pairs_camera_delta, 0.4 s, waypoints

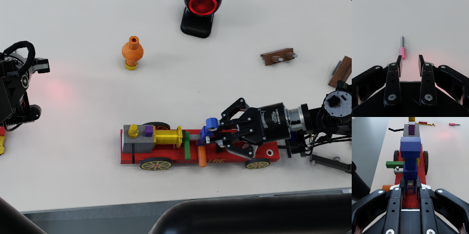R 74 40 870, -93 21 29, -8 -91 40, 20. L -340 -115 887, -23 -25 94, 97 -15 19, 32. Camera 883, 16 -42 -89

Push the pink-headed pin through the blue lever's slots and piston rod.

R: position x=+0 y=+0 z=+0 rotation rx=+0.2 ry=-0.1 rz=+0.4 grip=-20 | L: position x=-23 y=+5 z=+34 rotation rx=-1.1 ry=-2.8 rz=-0.2 grip=+2
